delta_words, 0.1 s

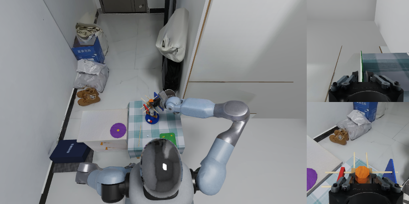R -33 1051 673, -48 71 52, 74 1 68, 32. L 53 1322 331, 88 0 47, 1 100 0, 19. Camera 1327, -1 84 54, 100 2 0

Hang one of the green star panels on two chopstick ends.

R right 0 tipaway 0 close 32 L right 4 away 5 tipaway 0 close 1
